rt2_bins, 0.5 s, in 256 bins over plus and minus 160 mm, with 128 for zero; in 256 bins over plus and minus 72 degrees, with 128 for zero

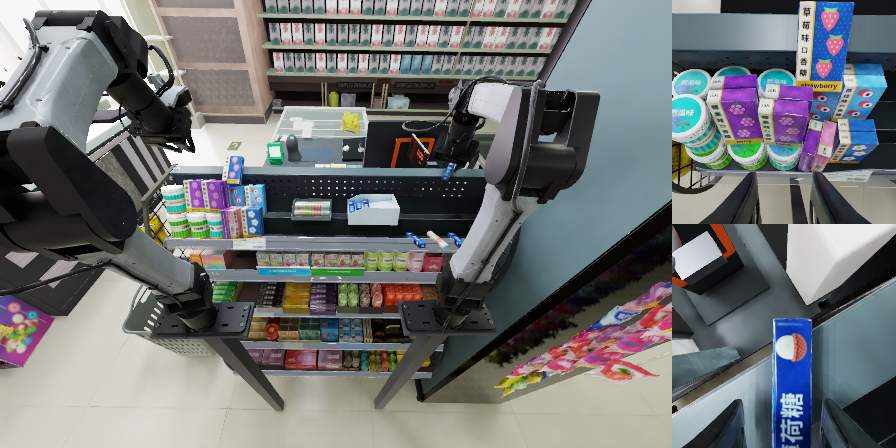R 388 -366 173, 37 -23 -90, -53 -85 0, 37. L 276 323 288, 47 1 -88, 0 -100 -1, 26. Camera -246 -11 559, 71 -2 -71, -2 -100 1

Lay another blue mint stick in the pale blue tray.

0 128 128 127 128 128 128 181 128 128 128 128 128 128 189
